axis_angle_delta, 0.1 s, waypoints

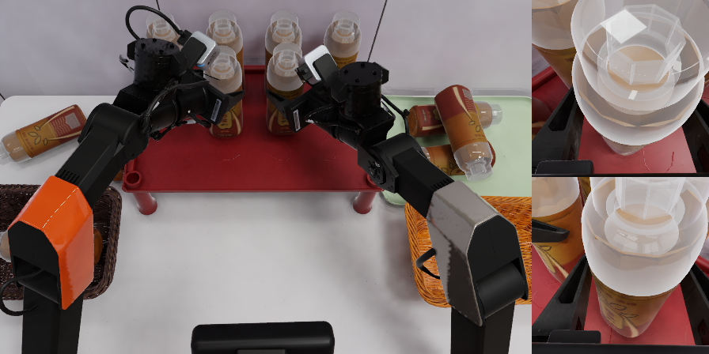R 500 -46 229, 74 60 -32, 63 -78 0, 63. L 506 55 225, 67 -55 -50, -64 -77 0, 63. Camera -3 -1 862, 46 -1 -89, -1 -100 1

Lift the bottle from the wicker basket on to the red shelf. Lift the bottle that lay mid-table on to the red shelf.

right position: 1.2 0.0 -1.1; rotation: 0.07 -0.30 -0.95 3.1; gripper: 5.0
left position: 1.2 0.0 -0.8; rotation: -0.52 -0.37 -0.77 4.0; gripper: 5.0
